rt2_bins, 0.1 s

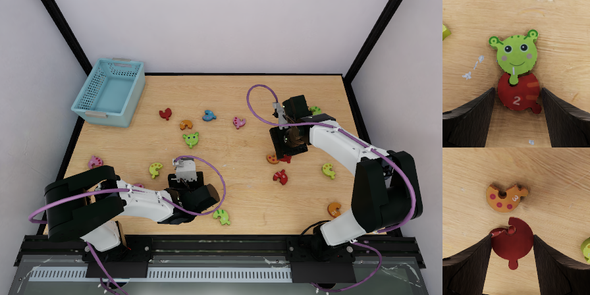R 304 -223 80, 36 9 -93, 27 -96 1, 49. L 215 108 19, 85 8 -52, 9 -100 -1, 57. Camera -119 -3 849, 50 0 -86, 0 -100 0

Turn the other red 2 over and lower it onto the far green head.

0 128 128 128 128 128 128 151 128 128 128 128 128 128 91
